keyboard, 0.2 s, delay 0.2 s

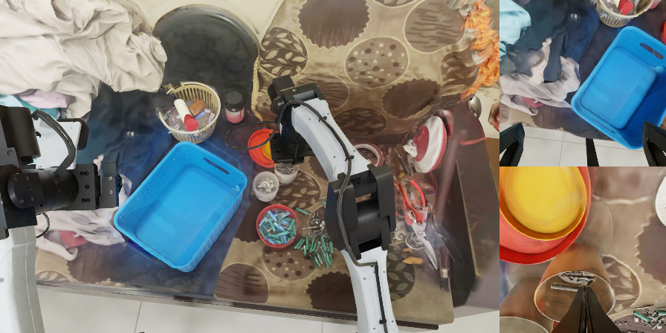R 87 798 414, 0 100 -2, 100 0 8, 3. L -278 542 245, -1 88 48, 100 0 3, 98. Camera 858, -1 89 45, 100 2 0

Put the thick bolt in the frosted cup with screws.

R> s1 x3
